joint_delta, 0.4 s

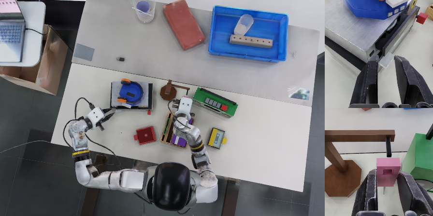R joints -39 0 18 -12 53 59 -71, 362 -26 92, 82 -6 -57, -8 -100 -1, 20. L joints 7 67 22 11 -37 12 -72, 258 285 116, 58 -64 -50, -74 -68 0, 16. Camera 106 41 1333, 16 2 -99, 14 -99 0

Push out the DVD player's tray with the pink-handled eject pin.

R489493500519494491510488 L500500500500500500500499
